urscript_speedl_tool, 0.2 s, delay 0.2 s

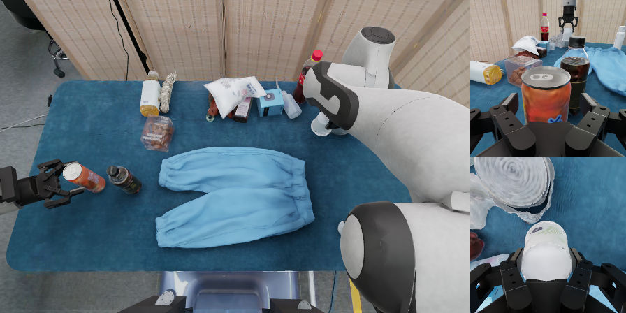R 305 721 429, 1 100 -2, 15 -2 -99, 58. L -468 732 229, 89 23 40, 41 0 -91, 78. Camera 847, 0 93 37, 100 0 0

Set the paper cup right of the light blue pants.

speedl(in_tool([0.035, 0.251, 0.031, 0.00, 0.00, 0.00]), a=5) # right
rq_move(82) # right
speedl(in_tool([0.010, -0.002, -0.136, 0.00, 0.00, 0.00]), a=5) # left
rq_move(20) # left
